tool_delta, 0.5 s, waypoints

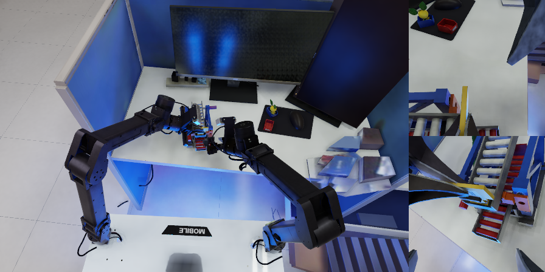R 54 771 494, -60 57 56, 80 42 43, 75. L 5 779 556, 86 50 15, 11 11 -99, 4. Camera 946, 2 83 56, 100 -3 0

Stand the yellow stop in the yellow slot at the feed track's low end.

R500500500500500500501 L490500505500500500496
